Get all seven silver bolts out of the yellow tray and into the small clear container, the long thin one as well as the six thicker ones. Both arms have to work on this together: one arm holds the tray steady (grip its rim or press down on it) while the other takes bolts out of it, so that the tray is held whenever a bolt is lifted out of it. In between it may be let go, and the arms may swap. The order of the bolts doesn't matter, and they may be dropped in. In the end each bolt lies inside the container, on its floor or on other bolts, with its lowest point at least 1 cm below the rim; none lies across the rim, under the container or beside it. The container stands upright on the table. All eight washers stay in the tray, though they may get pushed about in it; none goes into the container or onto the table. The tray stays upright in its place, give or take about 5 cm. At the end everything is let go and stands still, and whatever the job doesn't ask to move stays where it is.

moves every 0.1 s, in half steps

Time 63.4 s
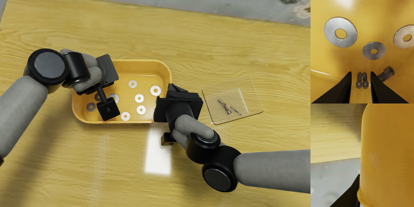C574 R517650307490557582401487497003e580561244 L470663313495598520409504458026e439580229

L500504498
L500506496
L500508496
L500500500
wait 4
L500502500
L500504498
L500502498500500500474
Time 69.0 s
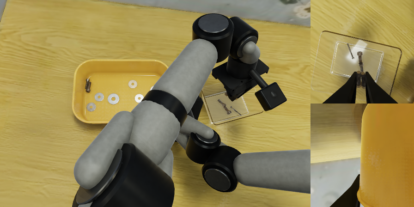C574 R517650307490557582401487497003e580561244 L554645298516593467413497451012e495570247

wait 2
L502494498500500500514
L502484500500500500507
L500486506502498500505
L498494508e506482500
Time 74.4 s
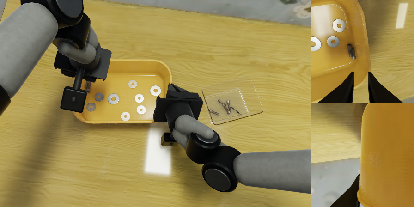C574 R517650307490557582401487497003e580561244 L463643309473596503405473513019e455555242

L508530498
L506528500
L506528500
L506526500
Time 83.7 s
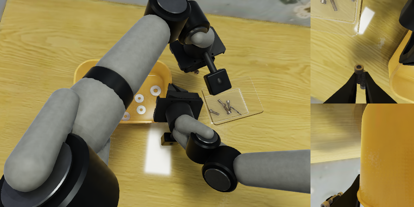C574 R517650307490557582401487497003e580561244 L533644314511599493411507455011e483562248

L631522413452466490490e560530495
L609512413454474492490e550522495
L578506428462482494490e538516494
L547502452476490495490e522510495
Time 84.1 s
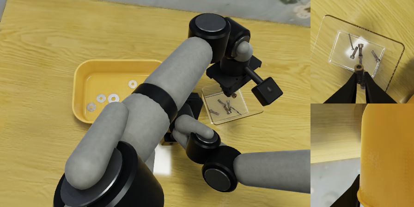C574 R517650307490557582401487497003e580561244 L553645300520593470420498440011e492566247

L519500477488496497490e508504498
L501504490
L494506492
L498504492
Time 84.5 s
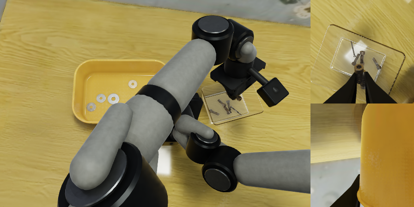C574 R517650307490557582401487497003e580561244 L555645298521593468421497439011e493567247

L496504494
L496504494
L498504496
L500502496
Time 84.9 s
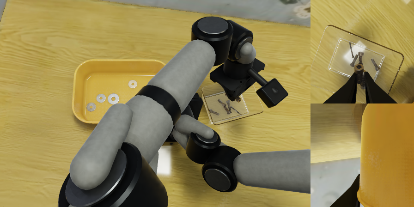C574 R517650307490557582401487497003e580561244 L554646298521592467421496439011e493567247

hold
hold
hold
R500500500500500500532 L500500500500500500524
R500500500500500500532 L500500500500500500524
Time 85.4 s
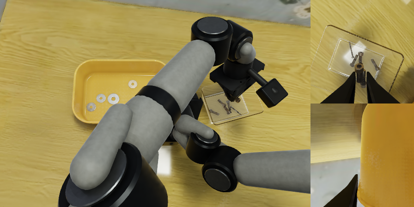C574 R517650307490557582401487497020e580561244 L554646298521592467421496439023e493567247

R500500500500500500524 L500500500500500500519
R500500500500500500506
hold
hold
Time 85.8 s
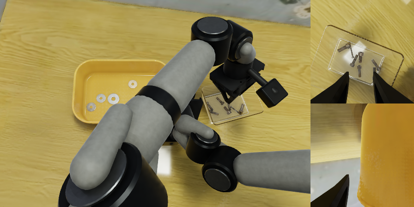C574 R517650307490557582401487497034e580560244 L554646298521592467421496439033e493567247

hold
R502480500 L500478500
R504460500 L500456500
R508438502 L494438508
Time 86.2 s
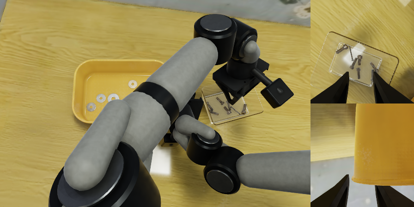C574 R516645306489557581401486497034e581557244 L555641296521592466421496439033e491565247

R514430505 L491432510
R510454507 L492462508e492472502
R504480506 L492488508e504484500
R504500500 L494502504
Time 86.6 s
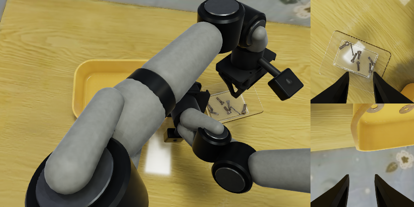C574 R517637307489556582401486497034e583551243 L554634297520592466421495439033e489560247

R504502498 L502500502
R504502498 L504498504
R504502498 L502498504
L502498502
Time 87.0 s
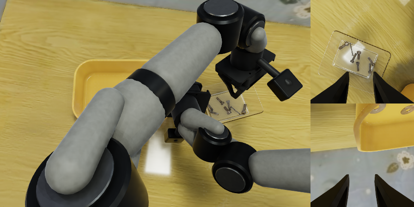C574 R518638307490556582401486497034e583551243 L554634297520592466421495439033e489560247

L502498502
hold
hold
hold
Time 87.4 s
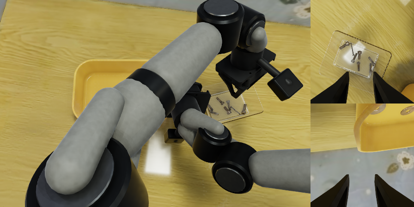C574 R518638307490557582401486497034e583551243 L554634298520592467421495438033e489560247

hold
hold
hold
hold
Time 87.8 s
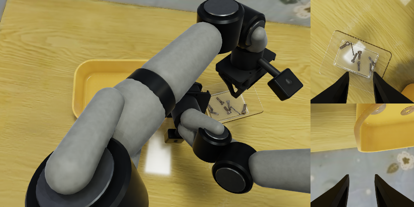C574 R518638307490557582401486497034e583551243 L554634298520592467421495438033e489560247

hold
hold
hold
hold
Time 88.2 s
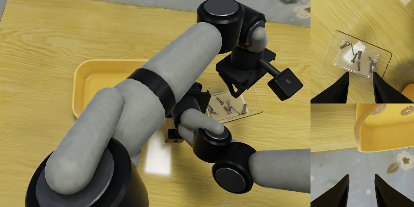C574 R518638307490557582401486497034e583551243 L554634298521592467421495438033e489560247

done
